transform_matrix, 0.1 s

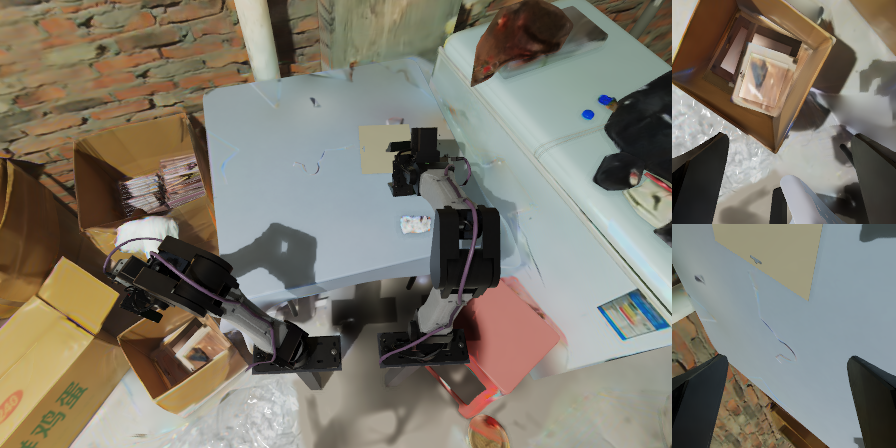R 452 -118 818, 67 4 -74, -74 -4 -67, 84. L 178 525 653, 24 60 -76, 93 -37 0, 85. Camera -160 48 1639, 48 -1 -88, -5 -100 -2
right matrix: 0.053 -0.737 0.673 0.452 -0.999 -0.036 0.040 -0.118 -0.005 -0.675 -0.738 0.818; gripper: 0.084
left matrix: 0.284 0.928 0.240 0.178 0.709 -0.372 0.600 0.525 0.646 0.000 -0.763 0.653; gripper: 0.085

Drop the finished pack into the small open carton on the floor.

right matrix: 0.042 -0.728 0.685 0.448 -0.999 -0.030 0.029 -0.122 -0.001 -0.685 -0.728 0.841; gripper: 0.085
left matrix: 0.281 0.929 0.241 0.178 0.710 -0.370 0.600 0.525 0.646 0.003 -0.763 0.653
